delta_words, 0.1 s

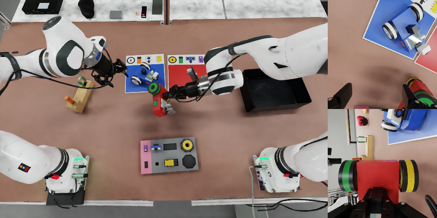R -1 771 367, -90 43 -2, 43 90 1, 19. L -225 707 419, 33 94 -1, 84 -29 46, 85. Camera 936, -2 93 36, 100 2 0

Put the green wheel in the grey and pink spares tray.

R right 0 tipaway 0 close 19 L right 88 up 15 near 15 tipnear 5 ccw 11 tipright 5 open 1
